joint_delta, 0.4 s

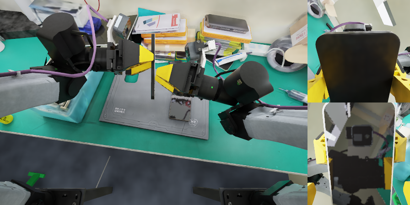R joints 27 94 34 71 -49 71, 289 -20 248, 22 97 12, 47 1 -88, 93. L joints -22 98 55 42 67 -60, 322 10 264, 0 -100 -1, -48 -1 88, 71. Camera 61 -2 566, 44 0 -90, 0 -100 0

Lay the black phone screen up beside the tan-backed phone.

R522508500506530493501 L500500500498500500485
